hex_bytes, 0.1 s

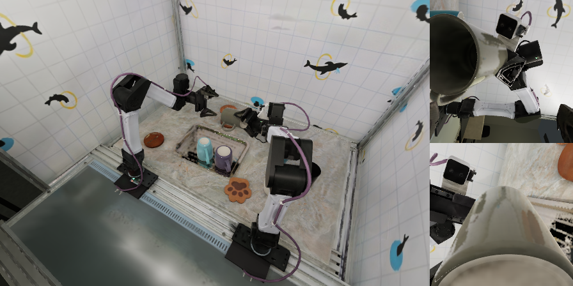R 112 577 658, -65 34 68, 48 88 1, 78. L 1 543 725, 88 0 -47, 6 -99 11, 96. Camera 783, 0 74 67, 100 0 0

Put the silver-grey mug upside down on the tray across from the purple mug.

7EC80D8116EC79E7595868028077FC7F97FD808000
